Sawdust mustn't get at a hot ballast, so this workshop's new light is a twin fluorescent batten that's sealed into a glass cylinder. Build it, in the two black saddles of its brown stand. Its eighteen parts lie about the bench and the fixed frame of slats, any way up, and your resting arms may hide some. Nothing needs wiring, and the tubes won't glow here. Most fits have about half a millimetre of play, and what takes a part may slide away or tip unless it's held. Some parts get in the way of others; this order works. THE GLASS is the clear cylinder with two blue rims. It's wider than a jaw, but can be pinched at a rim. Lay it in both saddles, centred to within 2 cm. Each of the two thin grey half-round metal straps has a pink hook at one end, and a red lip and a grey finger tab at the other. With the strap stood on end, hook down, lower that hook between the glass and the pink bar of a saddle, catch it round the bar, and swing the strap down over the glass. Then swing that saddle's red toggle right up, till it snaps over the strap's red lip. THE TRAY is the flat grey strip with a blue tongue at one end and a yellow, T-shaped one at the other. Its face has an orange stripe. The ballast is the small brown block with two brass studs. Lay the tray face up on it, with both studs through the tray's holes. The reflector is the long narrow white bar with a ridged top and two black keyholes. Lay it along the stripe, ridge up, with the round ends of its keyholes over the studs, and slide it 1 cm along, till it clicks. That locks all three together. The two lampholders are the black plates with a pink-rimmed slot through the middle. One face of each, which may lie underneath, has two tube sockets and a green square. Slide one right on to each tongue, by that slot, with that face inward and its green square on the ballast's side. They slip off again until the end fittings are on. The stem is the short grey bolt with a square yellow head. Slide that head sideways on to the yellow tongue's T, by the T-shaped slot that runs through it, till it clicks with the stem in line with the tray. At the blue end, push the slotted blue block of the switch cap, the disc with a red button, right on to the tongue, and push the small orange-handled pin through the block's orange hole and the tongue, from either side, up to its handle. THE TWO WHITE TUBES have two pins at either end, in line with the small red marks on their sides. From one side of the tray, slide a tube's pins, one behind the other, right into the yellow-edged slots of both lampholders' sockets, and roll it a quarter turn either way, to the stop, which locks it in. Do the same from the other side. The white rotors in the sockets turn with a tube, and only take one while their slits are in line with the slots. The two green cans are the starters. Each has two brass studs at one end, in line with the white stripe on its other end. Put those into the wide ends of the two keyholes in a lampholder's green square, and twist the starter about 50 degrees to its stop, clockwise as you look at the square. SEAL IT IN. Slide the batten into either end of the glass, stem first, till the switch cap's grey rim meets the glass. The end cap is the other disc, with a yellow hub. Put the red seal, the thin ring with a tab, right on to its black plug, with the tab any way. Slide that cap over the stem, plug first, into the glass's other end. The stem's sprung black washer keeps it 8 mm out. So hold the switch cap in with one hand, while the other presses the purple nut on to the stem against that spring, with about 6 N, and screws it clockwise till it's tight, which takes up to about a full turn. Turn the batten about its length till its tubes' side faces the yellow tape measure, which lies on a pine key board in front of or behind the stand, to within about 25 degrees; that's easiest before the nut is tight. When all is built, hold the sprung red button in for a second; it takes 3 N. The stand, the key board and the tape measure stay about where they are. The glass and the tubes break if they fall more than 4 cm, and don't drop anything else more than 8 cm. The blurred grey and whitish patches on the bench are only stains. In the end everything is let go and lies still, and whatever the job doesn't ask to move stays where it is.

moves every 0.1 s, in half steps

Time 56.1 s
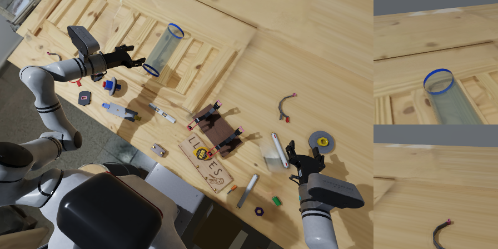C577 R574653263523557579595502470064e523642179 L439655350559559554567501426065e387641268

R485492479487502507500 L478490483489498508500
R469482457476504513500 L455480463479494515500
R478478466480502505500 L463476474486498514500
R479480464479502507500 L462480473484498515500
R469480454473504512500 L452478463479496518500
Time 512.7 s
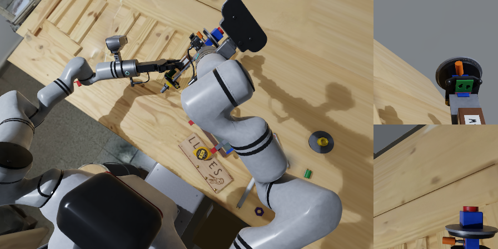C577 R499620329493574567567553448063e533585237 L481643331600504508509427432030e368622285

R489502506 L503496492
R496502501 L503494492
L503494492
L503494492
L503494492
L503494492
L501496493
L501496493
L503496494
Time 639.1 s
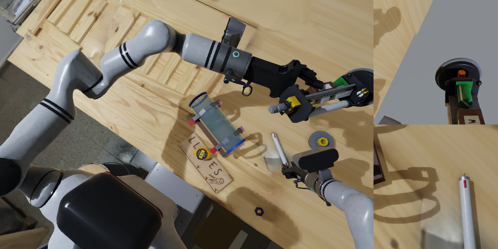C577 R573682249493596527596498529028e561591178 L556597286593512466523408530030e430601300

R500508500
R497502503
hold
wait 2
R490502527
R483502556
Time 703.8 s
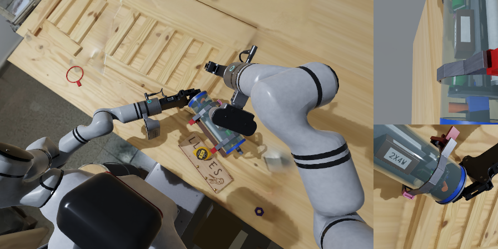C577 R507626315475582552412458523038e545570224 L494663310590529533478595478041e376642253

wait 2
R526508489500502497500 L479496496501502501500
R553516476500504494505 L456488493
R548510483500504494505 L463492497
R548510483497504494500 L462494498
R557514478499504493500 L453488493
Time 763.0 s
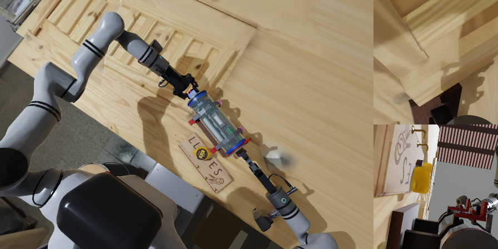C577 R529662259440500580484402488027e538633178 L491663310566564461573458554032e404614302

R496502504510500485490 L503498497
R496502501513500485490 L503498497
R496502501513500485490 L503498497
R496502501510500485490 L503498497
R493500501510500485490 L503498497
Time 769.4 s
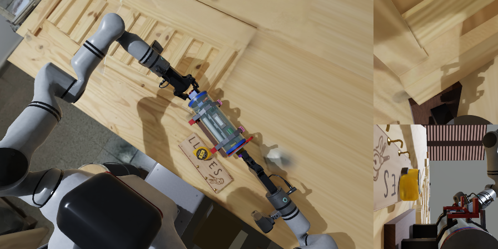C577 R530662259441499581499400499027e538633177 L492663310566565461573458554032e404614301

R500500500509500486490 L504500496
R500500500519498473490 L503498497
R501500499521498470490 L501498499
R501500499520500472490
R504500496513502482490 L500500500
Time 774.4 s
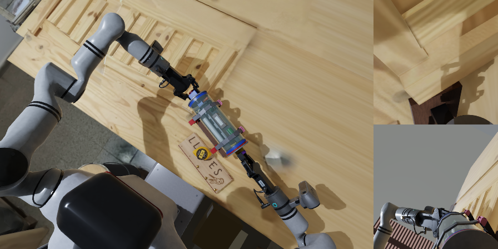C577 R528662258440499580534590526027e539632176 L492663310566564461573458554032e405614301

R501498504464500549490e493506499 L503500497
R503498503464502546490e492506497 L503500497
R500498503466502548490 L503500497
R501498504466502548490 L503500497
R501500504464500549490
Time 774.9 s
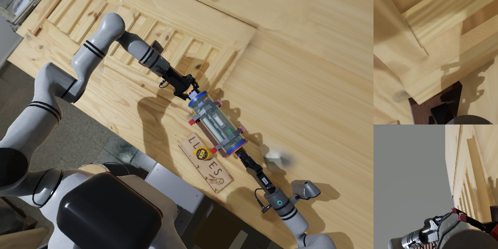C577 R528662258441499580487599491027e538632175 L492663310566564461573458554032e405614301

R503500503464500549490
R503498503464500549490
R503500503463500548490
R501500504463500548490
R503500503480502525490
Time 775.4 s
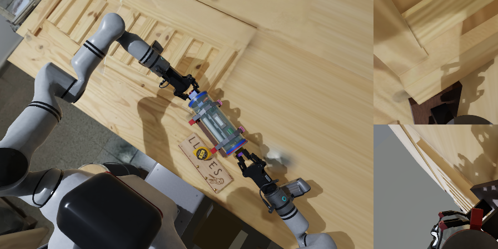C577 R528662258440499580447575461027e539631174 L492663309566564461573458554032e405614301

R503500503
hold
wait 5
R504500501 L501500499
R504500499 L500500500
R504500499 L499500501
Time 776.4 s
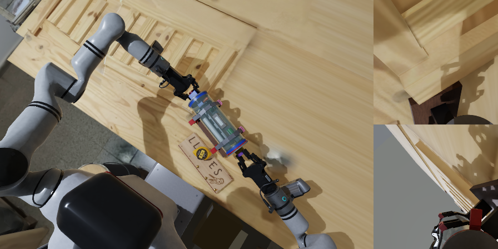C577 R528662258441499580446574461027e539632174 L492663309566564461573458554032e405614301

R506500497 L499500501
R507500496 L497500503
R507500496 L497500506
R506500497 L497500503
R506500497 L497498503
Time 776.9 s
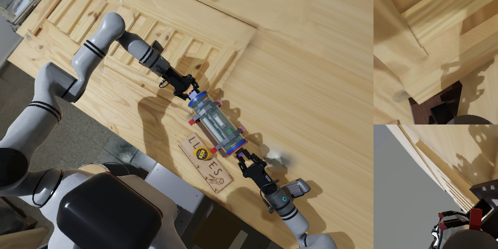C577 R529662258440499580446574461027e539631174 L492663309566564460573458554032e405614302

R506500497 L499500504
R506500497 L499500504
R506500497 L499500504
R506500497 L499500504
R506500497 L499500504
R506500497 L499500504
R506500497 L499500504
R506500497 L499500504
R504500499 L497500503
R503500500 L497500503
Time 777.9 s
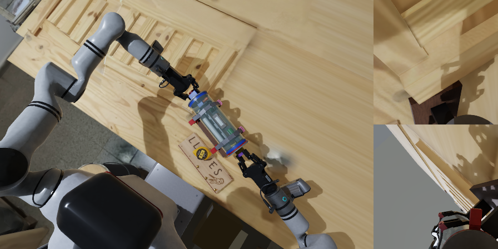C577 R528662258440499580446575461027e539631174 L492663309566564460573458554032e405614302

R503500500501502499523 L499500504
R504500499501502499523
R504500499500502500519
R503502500500500500505
hold
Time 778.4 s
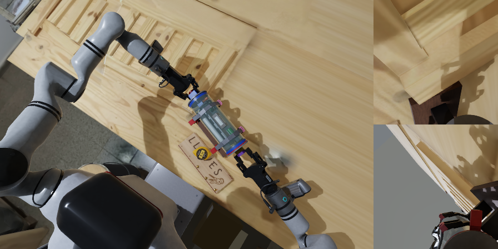C577 R529662258441499581446575461049e539631174 L491663310566564460573458554032e405614302

hold
hold
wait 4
R501500499526502466500
R500500500552502430500
R497500500556500423500
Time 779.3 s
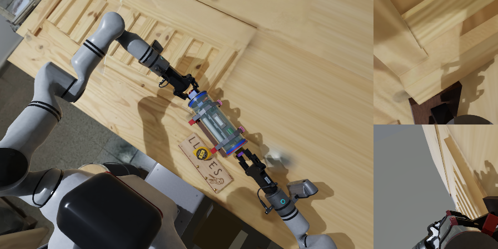C577 R529662258441499581469593479049e539632174 L491663310566564460573458554032e405614302

R497502500556500423500
R497502500557500424500
R499502501557500424500
R499500501556500423500
R499500501557500421500
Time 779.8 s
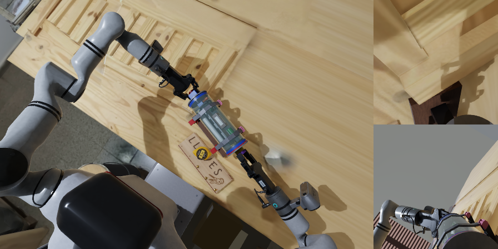C577 R529662258441499581550579537049e538632176 L491663310566564460573458554032e405614302

R500500500559500423500
R499500501557500424500
R500500503556500423500
R499500501556500423500
R499500501557500424500
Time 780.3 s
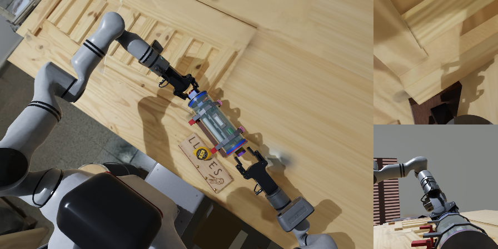C577 R529662258441499581580495559049e538633177 L491663310566564460573458554032e405614302

R499500501557500424500
R500498503556500423500
R500498503556500423500
R500500500557500424500e491508508
R499500501557500424500
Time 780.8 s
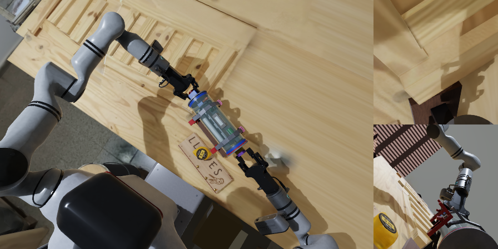C577 R530662258441499581544416532049e538633178 L491663310566564460573458554032e405614302

R494500503556500423500
R499498501557500421500
R500500500556500423500
R499500501557500424500
R499500501531500458500
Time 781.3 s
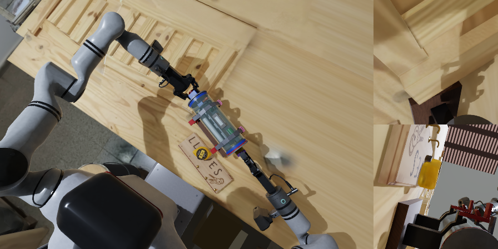C577 R530662259441500581477404483049e537634179 L491663310566564460573458554032e405614302

R499500501504500493500
R500498500500500500460
R500500500500500500460
R500500500500500500464
R500500500500500500474
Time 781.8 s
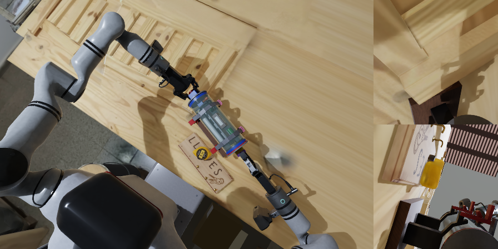C577 R529662259440500580474405481027e536634178 L491663310566564460573458554032e405614302

R500500500500500500474
R500500500500500500474
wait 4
R500500500486500520490
R501500501471500539490
R500500503468500545490
R499500501467500544490
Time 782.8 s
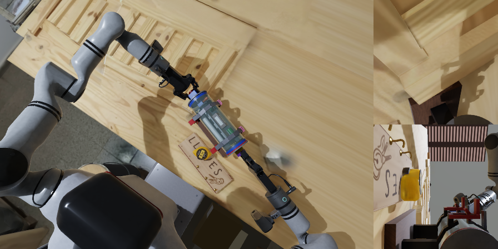C577 R529662259441500580503400501027e537634179 L491663310566564460573458554032e405614302

R499500501469500542490
R499500501469500542490
R499500501468500545490
R499498501470500544490
R499498501467500544490
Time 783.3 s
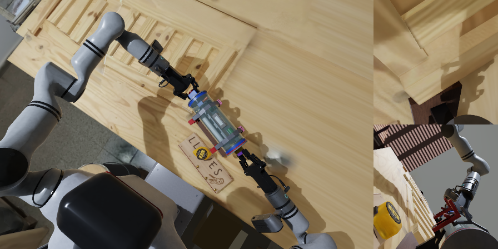C577 R529662259441500581543415531027e536634178 L491663310566564460573458554032e405614302

R499498501469498542490
R499498501470500544490
R500498503468500545490
R500498503470500544490
R500500500500500500490
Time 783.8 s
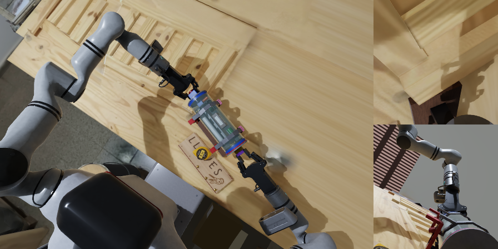C577 R529663259441500580569449551027e537634178 L491663310566564460573458554032e405614302

R500500500500500500490
R500500500489500514490
hold
hold
hold
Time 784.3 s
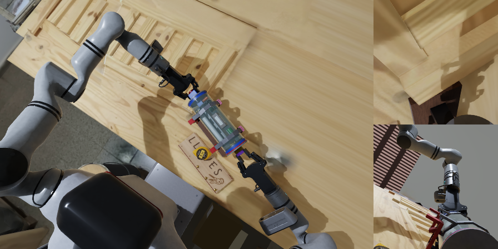C577 R529663259441500580569449551027e536634178 L491663310566564461573458554032e405614302

hold
R500500500506500494490
R501500499509500489490
R501500499504500493490
hold
hold
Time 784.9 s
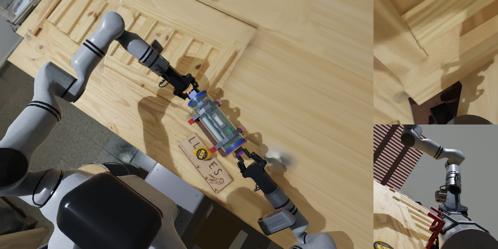C577 R529663259441500580567444549027e537634178 L491663310566564461573458554032e405614302

hold
L499500499500498500514
L499500499500498500510
L499500499500500500508
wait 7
L486486508
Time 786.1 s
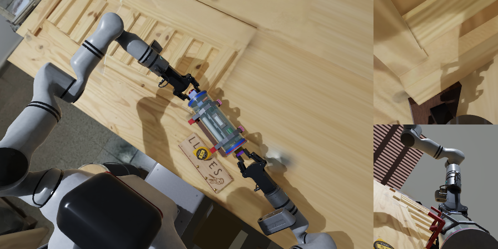C577 R529662259441500580567444549027e537634178 L491663310566564461573458554041e404614302

L469470520
L469482534
L476500538
L486504523
L493504518
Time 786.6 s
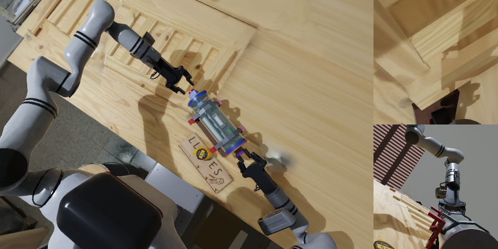C577 R529663259441500580567444549027e537634178 L485661316566564461573458554041e403609304

L494510520
L496508516
L500504506500500500460
L501506501500500500460
L506506497500500500473
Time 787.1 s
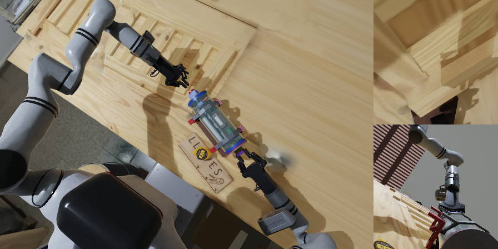C577 R529663259441500580567444549027e537634178 L484662319566564461572458554008e406607305

L509506494501500501493
L507506493
L504508493
L504508493
L507506493
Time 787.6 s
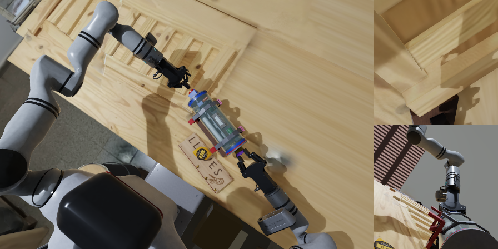C577 R529663259441500580567444549027e537634178 L486663317566564461573458554000e406609304

L507506493
L506506492
L503506494
L501506499
L499504501
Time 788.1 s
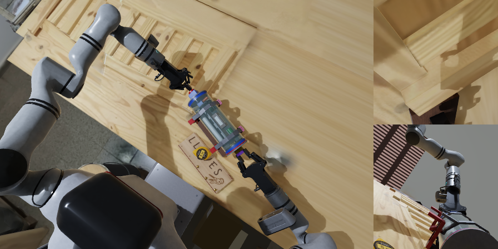C577 R529663259441500580567444549027e537634178 L488664316566564461573458554000e406610303

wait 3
L501502499
L501502496
L504502493
L503502494
L503502494
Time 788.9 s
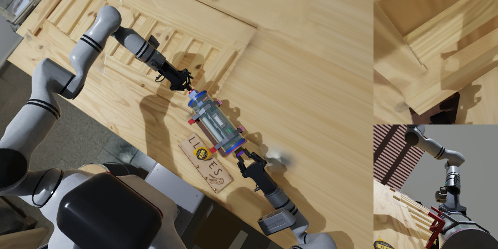C577 R529663259441500580567444549027e537634178 L488664315566564461573458554000e405611303

L504502496
L504502493
L506500492
L506500492
L506500492
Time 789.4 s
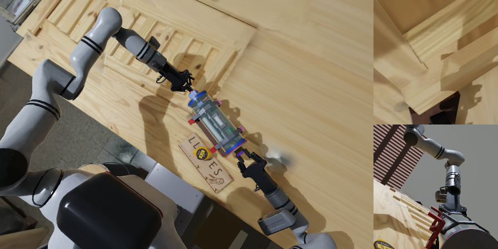C577 R529662259441500580567444549027e537634178 L489664314566565462573458554000e405612303

L506500489
L507500487
L500500500500500500500
hold
hold
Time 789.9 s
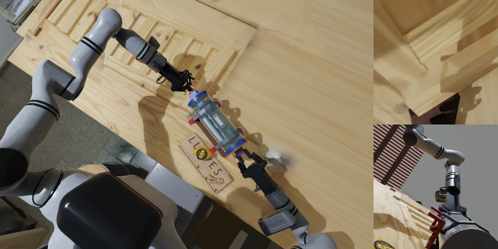C577 R529662259441500580567444549027e537634178 L489664315566565463572458555000e405612302

L501498496
L501498496
L503498494
L504498493
L504498493
L504500496
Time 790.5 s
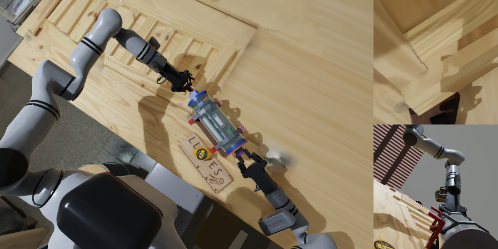C577 R529662259441500580567444549027e537634178 L489664314566565463573458555000e404612302

L504500496
L503500494
L503498494
L504498496
L503498494
L503498494
L503498494
L503498494
L503498494
L503498494
L503498494
L503498497
L503498497
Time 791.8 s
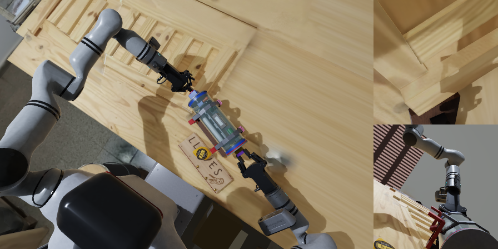C577 R529663259441500580567444549027e537634178 L489664314566565463572458555000e404612302

L503498494
L503498494
L501498496
L503498497
L503498497
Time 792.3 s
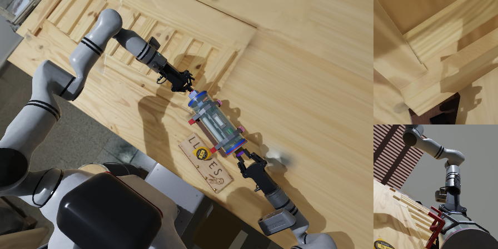C577 R529663259441500580567444549027e537634178 L489664314566565463572458555000e405612302

L503498494
L501498496
R500500500500500500514 L494498508
R500500500500500500513 L486498520
R500500500500500500510 L484474521500498500530
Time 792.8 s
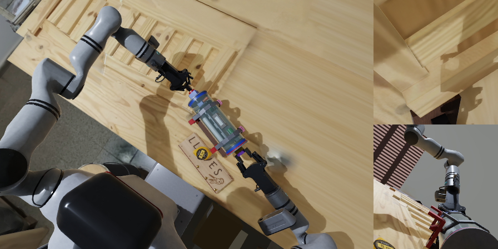C577 R529663259441500581567444549036e537634178 L488664315566565462573458554000e405611303

L490452518500498500530
L493438515503500500523
L493434513501500501506
R509498489 L494428514
R517496478 L494428514
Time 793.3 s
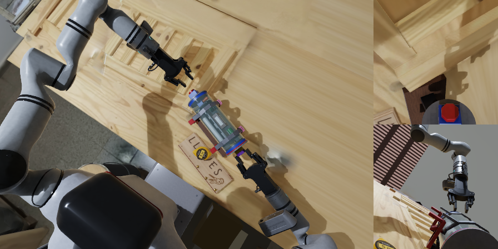C577 R530663257441500580567444549038e537634177 L486648318566565461573459554030e404603306

R517476478489502500500 L494428514
R509474489487504498500 L496456510
R507466485486508494500 L497456508
R504454484473508498500 L496472507
R507446482472508494500 L500484508
